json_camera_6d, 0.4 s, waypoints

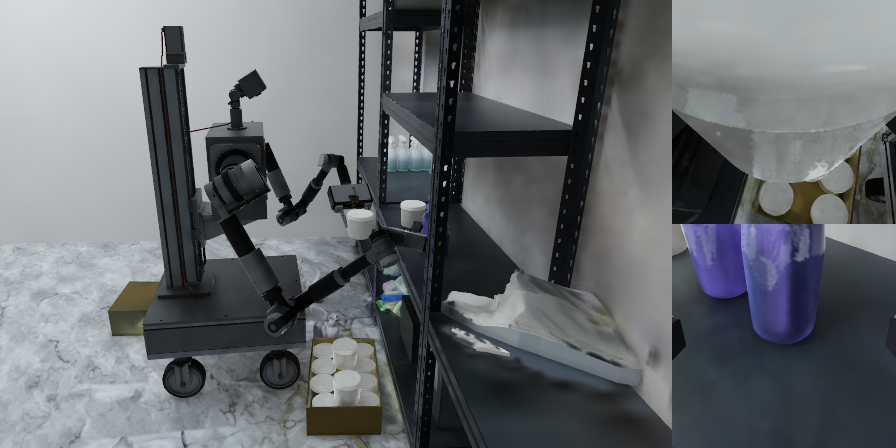R 276 52 1557, 57 6 82, 80 20 -57, 82. L 78 -3 1840, 22 83 -52, -96 9 -26, 80. Camera 1241, 0 -94 -34
{"right": {"position": [0.276, 0.052, 1.557], "rotation": [0.197, -0.979, -0.059, 0.800, 0.196, -0.567], "gripper": 0.082}, "left": {"position": [0.078, -0.003, 1.840], "rotation": [0.172, -0.557, -0.812, -0.961, 0.087, -0.264], "gripper": 0.080}}

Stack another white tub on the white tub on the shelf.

{"right": {"position": [0.276, 0.051, 1.557], "rotation": [0.197, -0.978, -0.060, 0.800, 0.196, -0.567], "gripper": 0.082}, "left": {"position": [0.110, -0.110, 1.810], "rotation": [0.232, -0.567, -0.790, -0.922, 0.130, -0.364], "gripper": 0.057}}
